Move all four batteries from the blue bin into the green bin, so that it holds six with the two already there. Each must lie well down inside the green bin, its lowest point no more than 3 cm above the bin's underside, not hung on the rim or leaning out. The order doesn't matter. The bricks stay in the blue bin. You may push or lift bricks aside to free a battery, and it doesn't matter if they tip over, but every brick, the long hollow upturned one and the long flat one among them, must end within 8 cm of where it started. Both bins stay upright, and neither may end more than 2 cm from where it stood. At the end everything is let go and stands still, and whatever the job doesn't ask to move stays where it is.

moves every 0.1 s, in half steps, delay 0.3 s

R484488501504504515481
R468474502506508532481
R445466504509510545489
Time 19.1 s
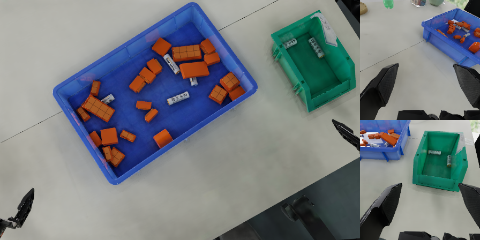C577 R584728310446548569578501562082e592708240 L418727275532540586595482474082e443708208

R431466504511510546500
R420472503507510544500
R416474503505508540500
R411476503502506532500
R408482501500502527500
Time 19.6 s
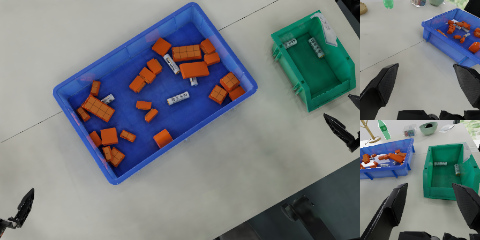C577 R575725311441532575581517556064e588714237 L418727275532540586595482474082e443708208

R404486500496500518500
R407488499492500512500
R406490496488498505500
R404492495487496500500
R404494495486496497500
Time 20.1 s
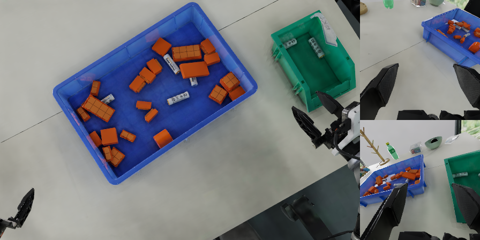C577 R558721313442519579580533550064e581722237 L418727275532540586595482474082e443708208

R403496492486496497500
R402500492486496497500
R402500490484494497500
R402502490485494495500
R401504489485492495500
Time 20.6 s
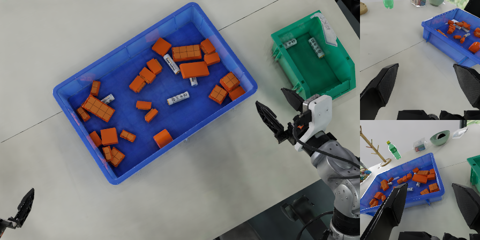C577 R540718314444526579581537546064e574726245 L418727275532540586595482474082e443708208

R401508489484492492500e456498548
R400510491483492489500e464492547
R405520493479492483500
R401524493478492480500
R409538495476490472500
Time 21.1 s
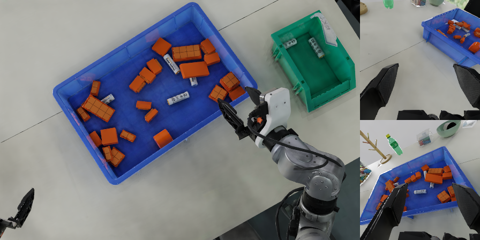C577 R522717314446536576583537541064e562728257 L418727275532540586595482474082e443708208

R417548497475490465500
R433556500474490458500
R445554499476490459500e464466542
R462540495483490471500e481474529
R471532495487492476500
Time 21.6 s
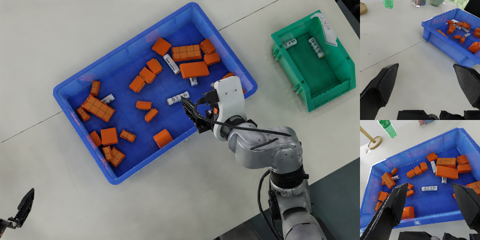C577 R506723316454557568589528537064e552724268 L418727275532540586595482474082e443708208

R473526496489492477500
R474522498490492475500
R478516496493492483500
R480512495494492486500
R481508497495494487500
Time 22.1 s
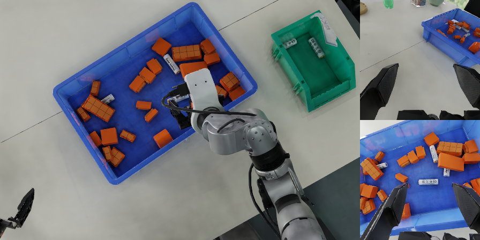C577 R500732318467574559592512536064e546719274 L418727275532540586595482474082e443708208

R480508499495494484500
R483508498496492485500
R485508499497492483500e488476516
R485504499497494487500
R487496500499496493500
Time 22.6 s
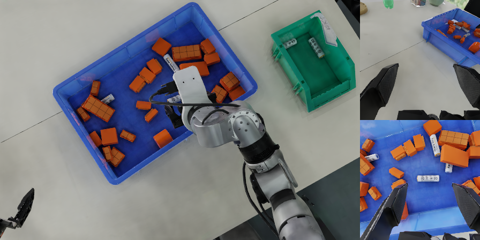C577 R499736318475582552593504537064e543716276 L418727275532540586595482474082e443708208

R482492496501494498500
R483486498504494502500
R483486498504494502500
R483484498505494503500
R487488498504496502500
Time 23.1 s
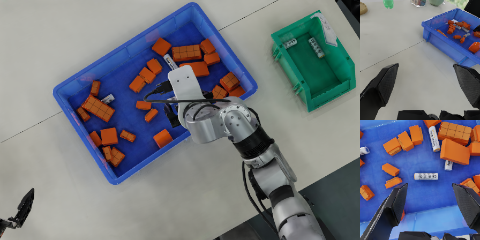C577 R499739318482585549593498537064e542713278 L418727275532540586595482474082e443708208

R490492497
R494494499
R496498500
hold
hold
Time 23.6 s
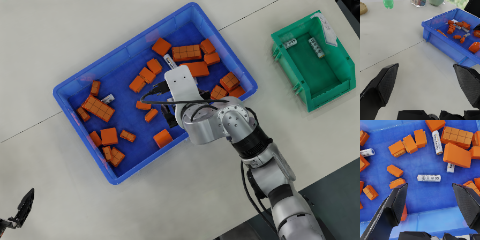C577 R498737318480584550592498539064e541713278 L418727275532540586595482474082e443708208

hold
R504522502495502497500
R504540502489502495500
R507540504490504493500
R505538507490504493500
R502534510492504494500
R501534512492502494500
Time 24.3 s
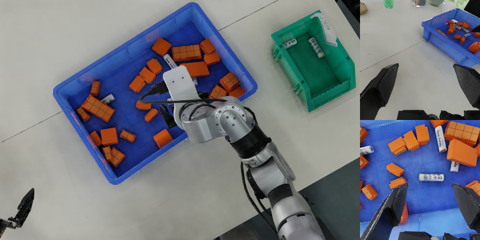C577 R497740318481586547592499539064e541713278 L418727275532540586595482474082e443708208

R502532510494502495500
R504522506
R505518507
R503514508
R504516511
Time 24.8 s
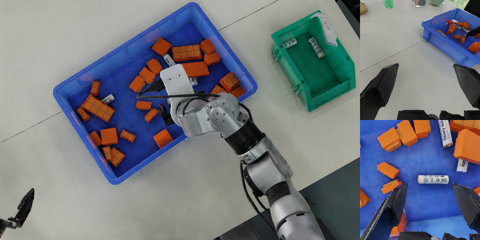C577 R496746319483589543592499539064e539711279 L418727275532540586595482474082e443708208

R504516511
R504518511
R506512510
R505506507
R506502505
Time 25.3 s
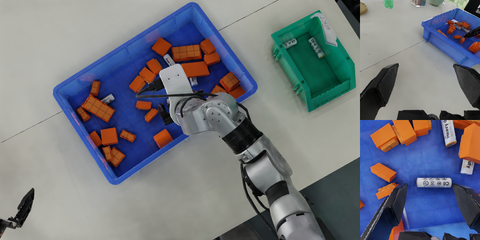C577 R496749320484589542592499539064e539710280 L418727275532540586595482474082e443708208

R506502505
R505502503
R507502504
R505500503
R504500502
